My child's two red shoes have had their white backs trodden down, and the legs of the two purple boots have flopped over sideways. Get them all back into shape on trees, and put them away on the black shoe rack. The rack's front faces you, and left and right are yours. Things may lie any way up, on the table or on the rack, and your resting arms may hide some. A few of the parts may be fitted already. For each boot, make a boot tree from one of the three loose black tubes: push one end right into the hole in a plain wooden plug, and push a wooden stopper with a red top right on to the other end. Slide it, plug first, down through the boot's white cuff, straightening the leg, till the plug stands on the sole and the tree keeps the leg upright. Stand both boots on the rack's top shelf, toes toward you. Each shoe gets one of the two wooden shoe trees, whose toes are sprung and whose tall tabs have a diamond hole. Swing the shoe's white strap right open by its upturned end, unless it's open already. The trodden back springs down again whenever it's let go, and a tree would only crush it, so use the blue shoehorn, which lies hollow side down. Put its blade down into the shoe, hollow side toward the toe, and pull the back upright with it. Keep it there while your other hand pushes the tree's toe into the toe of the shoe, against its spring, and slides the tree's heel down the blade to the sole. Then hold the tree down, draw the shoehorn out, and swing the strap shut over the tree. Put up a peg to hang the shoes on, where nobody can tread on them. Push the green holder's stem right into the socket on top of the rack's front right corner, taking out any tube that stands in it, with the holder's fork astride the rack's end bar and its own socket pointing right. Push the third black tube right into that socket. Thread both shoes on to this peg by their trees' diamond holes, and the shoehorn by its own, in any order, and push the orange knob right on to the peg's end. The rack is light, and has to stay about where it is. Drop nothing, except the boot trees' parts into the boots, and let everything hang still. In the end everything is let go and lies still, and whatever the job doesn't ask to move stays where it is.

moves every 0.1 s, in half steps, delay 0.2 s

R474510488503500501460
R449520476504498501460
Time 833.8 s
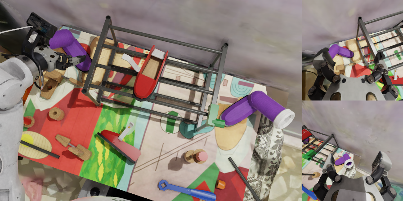C578 R624651275488527595599498513121e582668161 L440679330544556570584500446120e406672214

R436528470505498502460
R458518479503500501460
R457518480503500501471e462504460
R446520475504500501486e453502451
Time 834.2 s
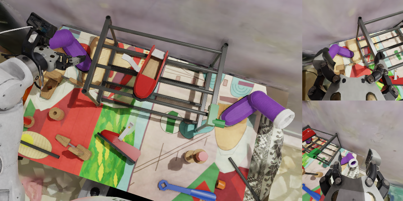C578 R614655270487524596599499514063e573672156 L440679330544556570584500446120e406672214

R435532468503498503500
R456520478
R458518479503500501500
R446520475506500500500e444494456
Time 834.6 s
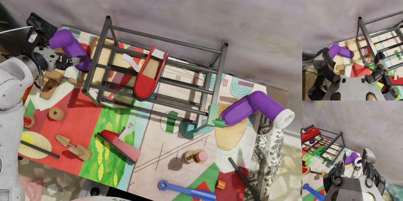C578 R603659266486521597599499515049e563672149 L440679330544556570584500446120e406672214

R436528470505498502500e436486446
R454524478
R455520480503500503500
R444520475e444478456
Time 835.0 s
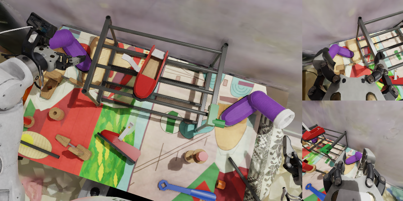C578 R595662262485518597599499515049e554671142 L440679330544556570584500446120e406672214

R433528469505498502500e442466444
R451524477
R454522478501498504500
R444520475505498502500e456464461
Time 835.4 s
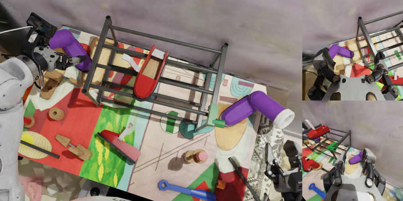C578 R584667257485515598599499515049e542667134 L440679330544556570584500446120e406672214

R434526471504500505500e453452451
R452524479
R454520478501498504500
R444520475505498502500e472456463
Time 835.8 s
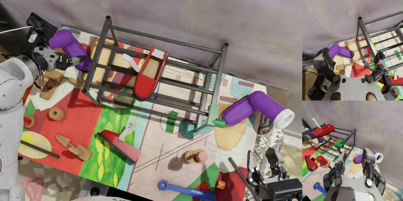C578 R573670252484512598599500516049e534660128 L440679330544556570584500446120e406672214

R436526470506498504500e479442452
R451522477
R455524480501498502500
R445526477504500501500e495456468
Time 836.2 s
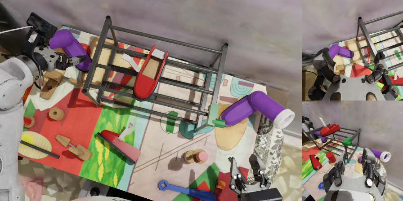C578 R563674248483508598598500518049e529653122 L440679330544556570584500446120e406672214

R438532476504500505500e502452465
R450528478
R461522486501498504500
R466518489
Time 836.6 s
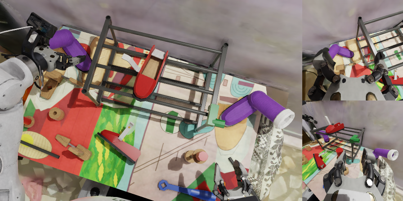C578 R553678244482505598598500518049e527646118 L440679330544556570584500446120e406672214

R467520491501500504500
R474516492
R478514493501500502500e504494494
R483510493e507494495
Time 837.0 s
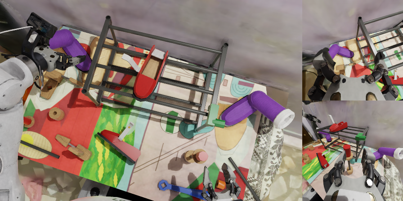C578 R547682242482503598598500518049e526644117 L440679330544556570584500446120e406672214

R483510495501498502500
R485508495
R486508497
R486508497502498499500
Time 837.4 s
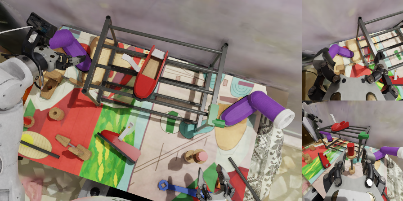C578 R544683241482502598598501518049e526643116 L440679330544556570584500446120e406672214

R490506497
R495504498
hold
hold
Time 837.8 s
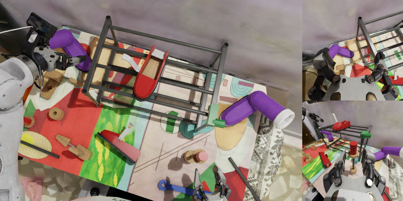C578 R542684241481501598598500519049e526643116 L440679330544556570584500446120e404672214

hold
Le472490499
Le444478499
L499504498e432470499
L499504498e430466502
Le427458503
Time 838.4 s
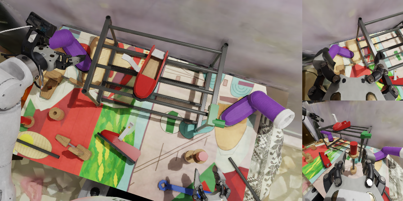C578 R542684241481501598598500519049e526643116 L440678331544556570585500447120e399670214

Le422452507
L499504498e421444509
L499504498e421438511
L499504498e423434515
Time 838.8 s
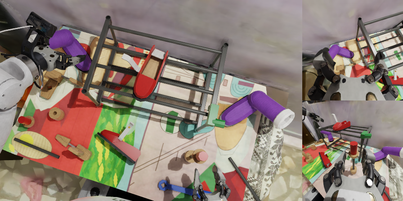C578 R542684241481501598598500519049e526643116 L441678331545556570584500446120e387663215

L497504499e428430518
L497504499e435430519
L497504499
L497504499
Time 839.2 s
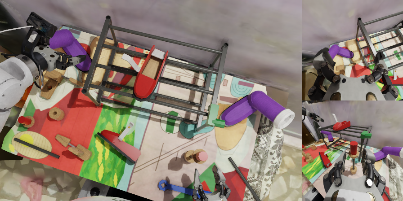C578 R542684241481501598598500519049e526643116 L441678331545556570584500446120e378655217

hold
hold
hold
hold
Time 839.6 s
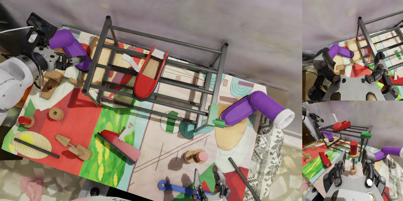C578 R542684241481501598598500519049e526643116 L440679330544556570584500446120e374651218

hold
hold
hold
hold
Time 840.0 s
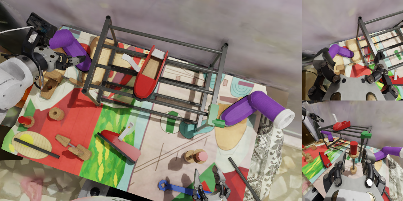C578 R542684241481501598598500519049e526643116 L440679330544556570584500446120e373650219

hold
L508456487498500501467
L516410473494498502467
L520382472497500503478
L520380472499500504494
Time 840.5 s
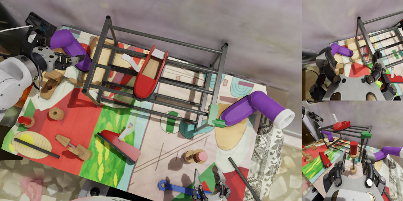C578 R542684241481501598598500519049e526643116 L441672327543559568585499448092e372648220

L520380472499500504500
L521380471499500503500
L518380474499500503500
L518380474499500504500
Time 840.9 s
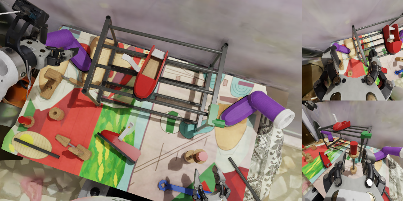C578 R542684241481501598598500519049e526643116 L445652321541563566585498448087e369642227

L524380472498498505500e470378564
L531384468496498506500e469342556
L543402465493498511500
L560414461491496512500
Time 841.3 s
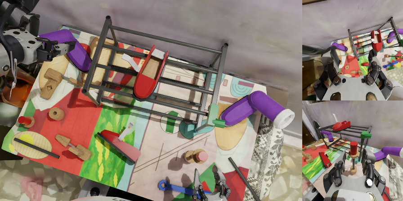C578 R542684241481501598598500519049e526643116 L451628313539568562586497449087e367624241

L580434456486498509500e556408601
L590442455487498511500e560376589
L593452452484496514500e564354579
L569462462488496515500e552372556
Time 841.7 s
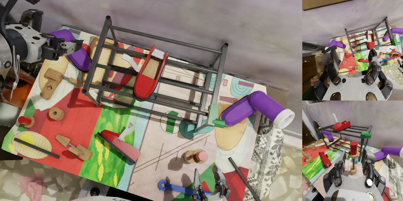C578 R542684241481501598598500519049e526643116 L460619308536574557587496450087e371608253

L568468465488494515500e560372549
L571472466488492515500e570378541
L570476471490500514500e570394530
L541486485496498508500
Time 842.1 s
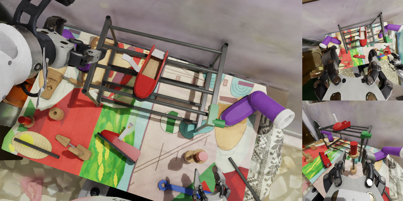C578 R542684241481501598598500519049e526643116 L474615300529582549588497453087e379589261

L515492499
L520488497500492506500
L550488480493496509500
L562484478491496510500
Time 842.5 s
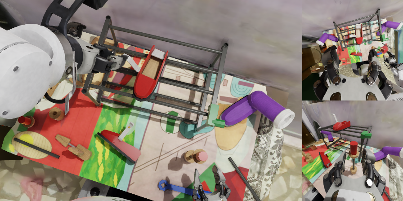C578 R542684241481501598598500519049e526643116 L482615296526585545589497454087e388569259

L540488488496498506500
L541504490496498506500
L554520478488496507500e572456493
L562526478486496509500
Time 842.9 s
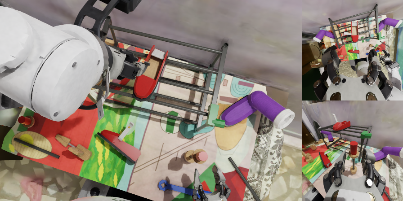C578 R542684241481501598598500519049e526643116 L492614292521589539590498456087e401556257

L535512492494498506500
L517534500495500504500
L512558504494498502500e525502510
L511576500491498505500e533504514
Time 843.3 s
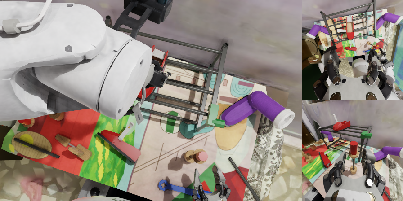C578 R542684241481501598598500519049e526643116 L500618290517592534591499457087e412551258

L504548501496500506500
L499548503
L496560508498500501500e511508513
L492576507495500504500e516510514
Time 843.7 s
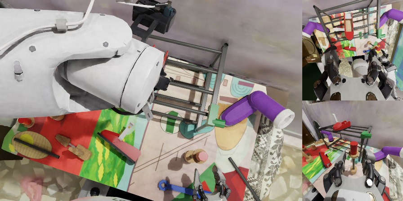C578 R542684241481501598598500519049e526643116 L502630291515594531591499458087e416553260

L492550507
L495552504
L496562508496500501500e517510513
L491576505492500503500e524510513
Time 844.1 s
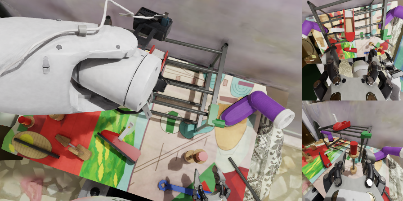C578 R542684241481501598598500519049e526643116 L501641293514594530591500459087e419555263

L492548507
L493550505
L496562508499500503500e527510511
L491574503495500504500e534510511
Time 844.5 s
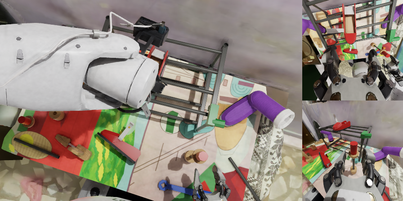C578 R542684241481501598598500519049e526643116 L500653294514595528591499459087e422557266

L492548507
L494540506498498501500
L500538506e525504504
L497538503496500501500e530498500
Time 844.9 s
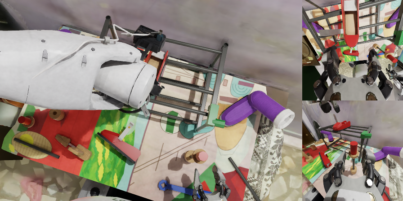C578 R542684241481501598598500519049e526643116 L499664295512596526591500459087e426560268

L496526506
L498520507
L499518503
L499516503e518498498
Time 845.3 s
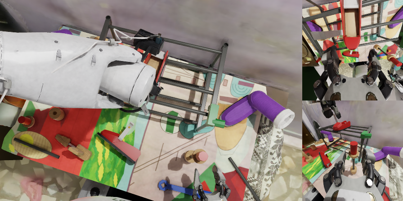C578 R542684241481501598598500519049e526643116 L498670296512596525591499460087e429560269

L501514502e521494494
L499512504501500502500
L499512504
L501510502
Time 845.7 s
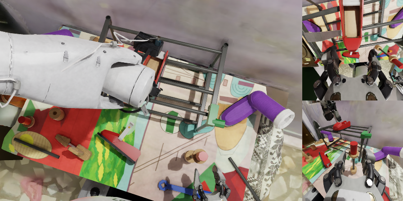C578 R542684241481501598598500519049e526643116 L498673296511596525592500460087e431561269

L501506502
hold
hold
hold
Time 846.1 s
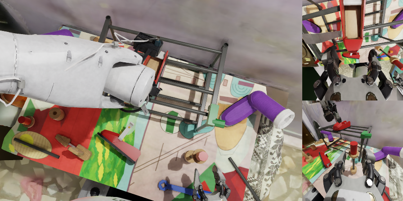C578 R542684241481501598598500519049e526644116 L498675297511596525592500460087e433562270

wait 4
R496500518 L503518503
R492500531 L505532507
R493498534 L502534506
R495498527 L502528506
R495498523 L501522504499502503500
R497498520 L501518504
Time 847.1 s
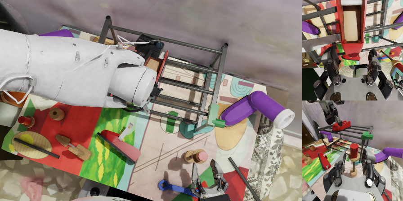C578 R541685246481501598598500519049e525647118 L499681298511596525591500460087e435565271

R499498515 L501514504
R498498513 L501514502
R498500513 L501512502
R497500516 L501512504
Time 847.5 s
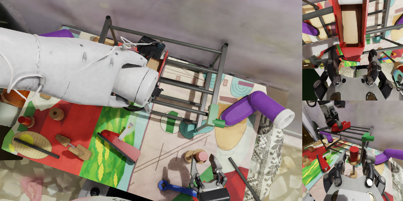C578 R540684249481501598598500519049e525649120 L499684299510597524591500459087e437567273

R499498515 L501512504
R499498509 L501508502
R499498504
hold
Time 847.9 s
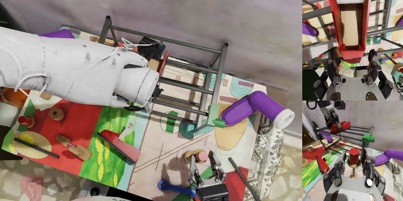C578 R540685251481501598598500519049e525651121 L499686299510597524591500459087e437568273

hold
hold
R501498502501502502460 L500500500500500500460
R501500502501502502460 L500500500500500500460
R500500500500500500464 L500500500500500500460
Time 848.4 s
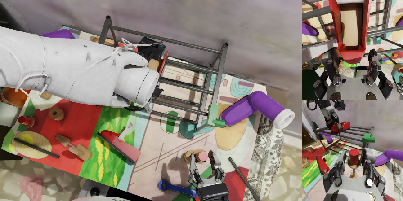C578 R540684251481501598598500519037e525651122 L499686299510597524591500459075e437569273

R500500500500500500472 L500500500500500500460
R500500500500500500472 L500500500500500500460
R500500500500500500472 L500500500500500500460
hold
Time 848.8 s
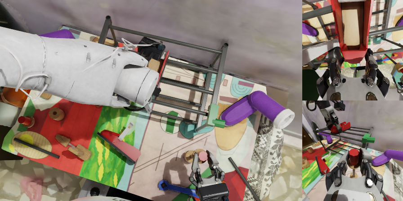C578 R540684252482501598598501518030e524651122 L499686299510597524591500459067e437568273

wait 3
R500480500 L500480500
R500460500 L500460500
R502466499 L501466502
R501486497 L501486504
L500498500
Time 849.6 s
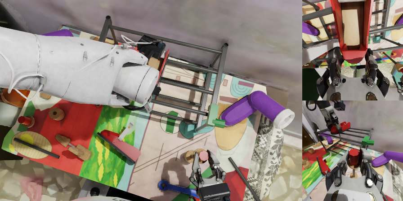C578 R540680252481501598598500519030e524650121 L499681299510596524591501459067e436566272

hold
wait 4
R531496493505504507490 L501496474499510498490
R561494487509508512490 L504494447499522498490
R573496484509510512490 L505494432500528500490
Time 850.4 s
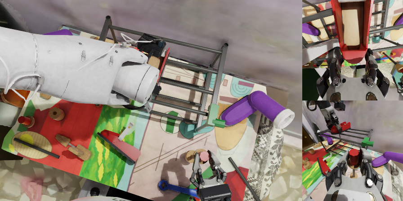C578 R541679251482499598598503518029e524649121 L499681298511596524590500457067e436565271

R571494485511510513490 L504494435500526500490
R572494487511510513490 L503494433500526500490
R572496487510510511490 L504496435500528500490e490496497
R571494485510510511490e534512500 L504498435500528500490e492498501
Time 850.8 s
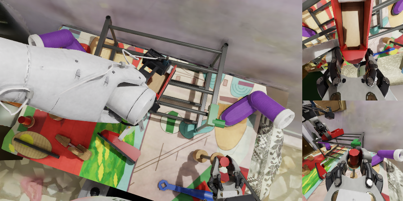C578 R556677248490490599599512511030e526651121 L500679285516596521581500441067e435562269

R573494484511510513490e542510498 L503500433498526501490
R571496485511508513490 L504500435498528501490
R571496485511508513490 L507506442500528500490
R574494486511510513490 L506514447500528500490
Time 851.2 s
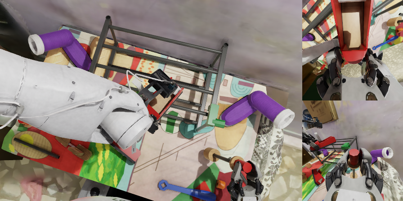C578 R570676244499481598598521505029e532654122 L501679272520596518567500426067e435561269

R572494487511510513490 L505516449498526501490e513512506
R572492487511510513490e546506498 L505526454498526501490e517518511
R571492485511510513490e553502494 L506534457498528501490
R567496485509506512490 L507538461499528503490
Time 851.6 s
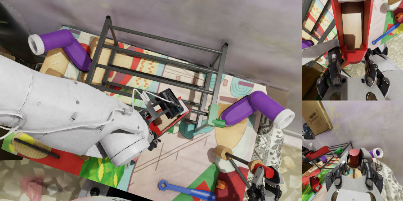C578 R586674241509473596595531500029e537656123 L503682263523596514552500415067e438562269

R569498486509508514490 L506546470499526503490
R574492486511510513490 L509554478498526501490
R572492487511510513490e542504504 L508558480498526501490e532542518
R572492487510510511490e547500502 L507560483498526501490e534548518
